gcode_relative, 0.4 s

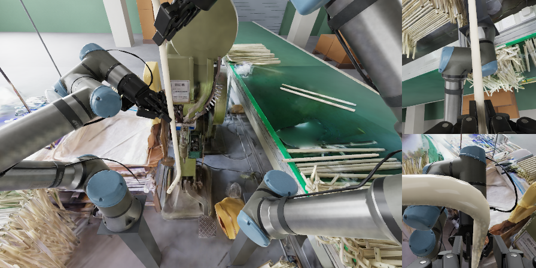R 112 71 730, 34 62 -71, 89 -45 4, 37. L 128 85 488, -37 -76 -53, 89 -46 3, 12. Camera -334 2 830, 74 -4 -67, -3 -100 2

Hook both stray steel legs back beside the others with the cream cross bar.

T1 G91 G1 X2.6 Y5.4 Z-5.7 A0.0 B0.0 C0.0 S36.9
T2 G91 G1 X0.0 Y0.0 Z0.0 A0.0 B0.0 C0.0 S0.4
